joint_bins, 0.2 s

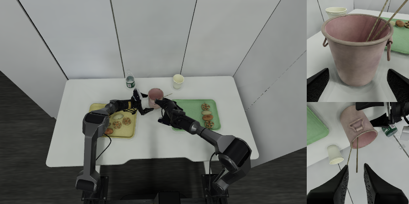R joints 43 98 -67 -60 30 -72, 397 -61 201, 78 14 -61, 15 90 40, 25. L joints -12 137 -84 83 -52 -45, 476 32 48, 31 -86 -40, -94 -34 0, 98. Camera -96 30 1034, 50 -2 -86, -2 -100 2

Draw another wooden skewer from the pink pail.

126 131 127 125 125 131 66 123 132 119 127 132 123 255
